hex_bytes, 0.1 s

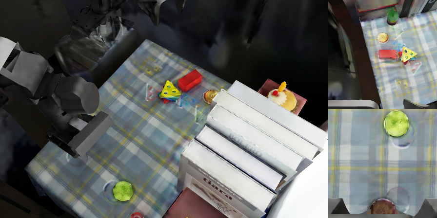R -205 663 299, 27 94 -21, -60 0 -80, 40. L 8 532 583, 34 83 -43, -78 0 -62, 73. Camera 678, 0 86 51, 100 0 0

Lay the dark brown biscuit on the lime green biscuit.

87E8207D37F97EC7F59DB800800800800800800002
